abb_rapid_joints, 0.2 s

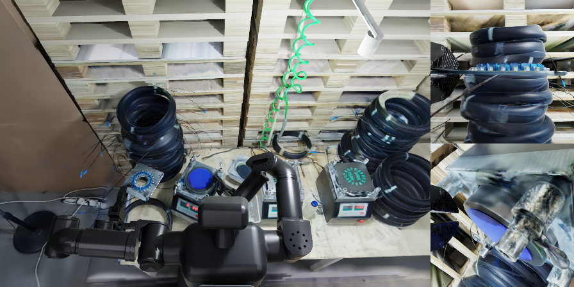R joints -96 -5 133 -129 -54 89 -54, 433 20 292, 82 39 -42, 5 68 73, 11. L joints 11 101 -58 -113 1 13 75, 357 480 325, 100 -8 0, 0 0 -100, 4. Camera -197 29 1518, 57 -1 -82, -1 -100 0
T_ROB_R: MoveAbsJ [-96.3,-5.0,132.8,-129.0,-54.3,89.4,-54.0], vmax, fine, tool0;
T_ROB_R: g_MoveTo 11.0;
T_ROB_L: MoveAbsJ [10.9,100.7,-58.2,-113.0,1.1,12.8,74.6], vmax, fine, tool0;
T_ROB_L: g_MoveTo 4.2;

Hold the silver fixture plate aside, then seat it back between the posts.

T_ROB_R: MoveAbsJ [-97.2,-7.7,132.5,-131.6,-55.6,89.3,-56.8], vmax, fine, tool0;
T_ROB_R: g_MoveTo 11.7;
T_ROB_L: g_MoveTo 0.0;
